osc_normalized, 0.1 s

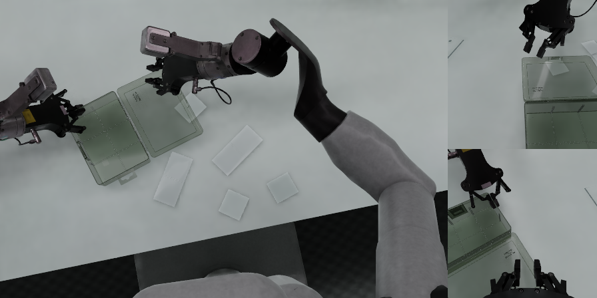R 487 36 101, 23 74 -63, 96 -29 1, 19. L 462 201 51, 19 -67 -71, -96 -28 1, 2. Camera 144 -29 1109, 17 -4 -99, -21 -98 0

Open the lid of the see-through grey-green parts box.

[-0.023, 0.012, 0.001, -0.008, 0.005, 0.026, 0.32, -0.008, -0.019, 0.001, 0.000, 0.004, -0.111, 1.00]
